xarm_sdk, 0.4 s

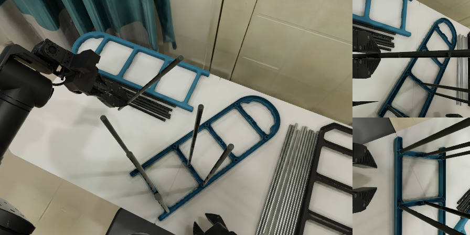R 186 -45 69, 29 50 -81, 86 -50 0, 35. L 397 322 187, 17 -60 -78, -98 -16 -9, 9. Camera 150 28 888, 35 16 -92, 42 -91 0
right.set_servo_cartesian([186.0, -44.9, 69.1, 179.9, -35.5, 59.8])
right.set_gripper_position(278)
left.set_servo_cartesian([396.9, 322.1, 187.5, -173.3, -38.4, -84.8])
left.set_gripper_position(73)

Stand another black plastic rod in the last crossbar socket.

right.set_servo_cartesian([185.9, -44.9, 69.0, 180.0, -35.5, 59.8])
right.set_gripper_position(274)
left.set_servo_cartesian([391.5, 274.2, 198.9, -175.7, -49.5, -86.5])
left.set_gripper_position(0)
